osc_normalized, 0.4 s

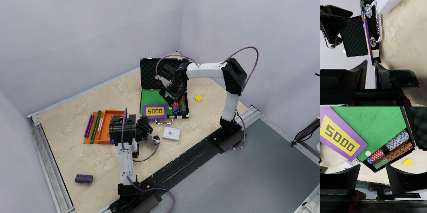R 300 -167 99, 25 6 -97, 25 -97 0, 85. L 312 28 48, 33 -92 -23, -6 22 -97, 22. Camera -248 336 980, 50 -36 -78, -58 -82 1

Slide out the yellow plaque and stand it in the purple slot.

[0.000, 0.000, 0.000, 0.000, 0.000, 0.000, -1.00, 0.020, -0.060, -0.009, 0.003, 0.006, 0.001, 0.47]
